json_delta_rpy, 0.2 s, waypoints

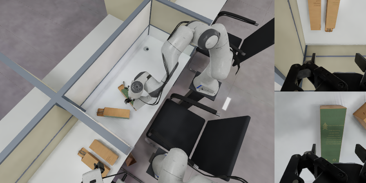R 434 83 106, 15 -5 -99, 37 93 1, 87. L 355 587 397, 47 0 -88, 4 100 2, 88. Camera 223 363 1166, 19 -31 -93, -86 -52 0

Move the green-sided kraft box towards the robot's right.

{"right": {"position": {"x": 8.3, "y": 12.7, "z": -5.9}, "rotation": {"roll": -1.1, "pitch": -0.3, "yaw": -1.0}}}
